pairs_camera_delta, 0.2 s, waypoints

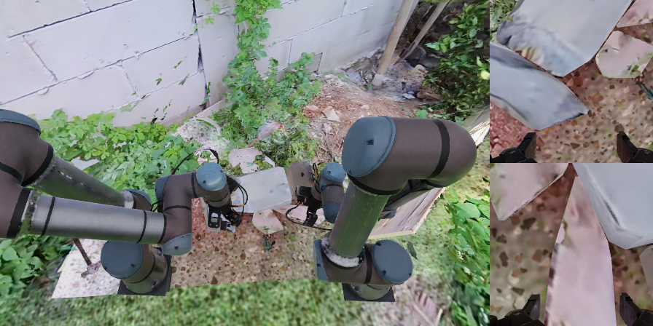R 258 218 1149, -14 61 78, 15 -76 63, 87. L -74 196 991, 6 54 84, 78 51 -37, 88. Camera 1123, -2 -54 -84

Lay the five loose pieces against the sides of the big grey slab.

R: position x=+1 y=-9 z=-12 rotation rx=+0.1 ry=+0.0 rz=+0.0 grip=+1 | L: position x=+8 y=-74 z=-17 rotation rx=+0.9 ry=+5.7 rz=+0.5
